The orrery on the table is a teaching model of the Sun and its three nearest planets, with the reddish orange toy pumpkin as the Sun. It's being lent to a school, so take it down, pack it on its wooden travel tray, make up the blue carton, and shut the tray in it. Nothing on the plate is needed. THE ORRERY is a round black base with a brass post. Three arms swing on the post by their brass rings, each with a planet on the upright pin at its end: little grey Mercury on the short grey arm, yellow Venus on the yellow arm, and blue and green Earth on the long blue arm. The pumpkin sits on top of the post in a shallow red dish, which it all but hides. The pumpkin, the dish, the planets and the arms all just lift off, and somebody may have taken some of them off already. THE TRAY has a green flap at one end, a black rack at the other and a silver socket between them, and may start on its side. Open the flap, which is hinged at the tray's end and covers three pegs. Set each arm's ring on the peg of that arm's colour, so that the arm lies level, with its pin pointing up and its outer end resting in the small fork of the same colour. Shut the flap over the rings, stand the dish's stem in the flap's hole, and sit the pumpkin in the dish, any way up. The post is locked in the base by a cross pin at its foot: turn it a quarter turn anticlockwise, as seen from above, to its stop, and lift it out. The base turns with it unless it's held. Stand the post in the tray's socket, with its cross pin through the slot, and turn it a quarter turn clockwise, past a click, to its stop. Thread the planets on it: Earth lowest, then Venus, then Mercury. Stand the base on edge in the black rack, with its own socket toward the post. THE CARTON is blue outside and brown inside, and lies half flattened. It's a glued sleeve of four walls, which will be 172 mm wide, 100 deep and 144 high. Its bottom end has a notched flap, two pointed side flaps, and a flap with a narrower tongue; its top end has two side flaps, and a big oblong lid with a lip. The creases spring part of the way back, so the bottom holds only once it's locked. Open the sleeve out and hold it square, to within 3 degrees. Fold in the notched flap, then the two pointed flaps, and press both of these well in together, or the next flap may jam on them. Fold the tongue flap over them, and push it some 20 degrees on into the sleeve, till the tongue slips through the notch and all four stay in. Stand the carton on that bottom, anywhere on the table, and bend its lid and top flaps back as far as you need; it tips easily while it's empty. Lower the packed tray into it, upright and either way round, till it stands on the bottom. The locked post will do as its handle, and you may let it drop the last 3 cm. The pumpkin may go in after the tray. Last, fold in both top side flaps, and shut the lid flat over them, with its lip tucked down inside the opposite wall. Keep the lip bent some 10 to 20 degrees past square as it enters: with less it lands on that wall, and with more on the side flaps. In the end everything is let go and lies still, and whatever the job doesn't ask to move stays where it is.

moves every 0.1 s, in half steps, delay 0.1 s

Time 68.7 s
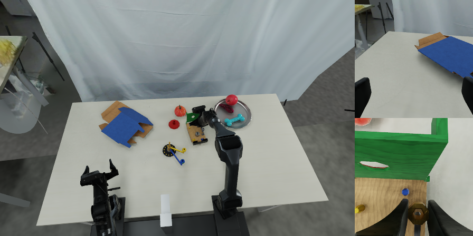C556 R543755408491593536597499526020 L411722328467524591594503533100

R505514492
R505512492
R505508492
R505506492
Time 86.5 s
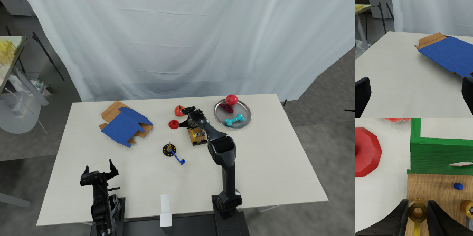C556 R528752401496595530598498520020 L411722328467524591594503533100

R502508504
R502506504
R502504502
hold
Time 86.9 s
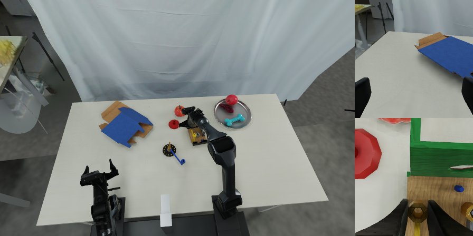C556 R528753401495595531598498520020 L411722328467524591594503533100

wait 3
R500506498
R500510498
R500514498
R500518498
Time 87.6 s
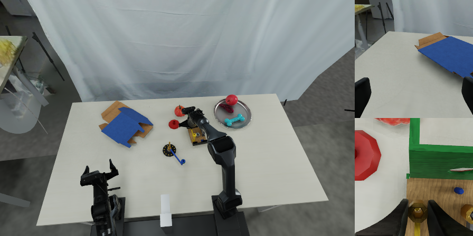C556 R528753402495595532598498521020 L411722328467524591594503533100

R499522494
R499522494
R499520492
R499518490
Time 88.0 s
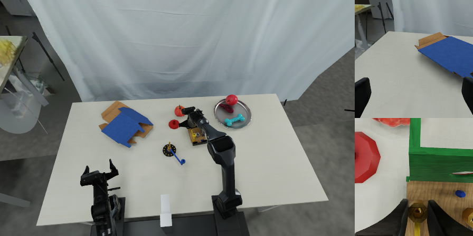C556 R528754403495594533598498521020 L411722328467524591594503533100

R499518488
R499520488
R501518488
R499518488
R499518488
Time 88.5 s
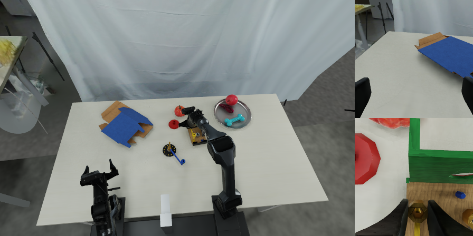C556 R528754403495594533598498520020 L411722328467524591594503533100

R501518488
R501516490
R499516490
R501516490
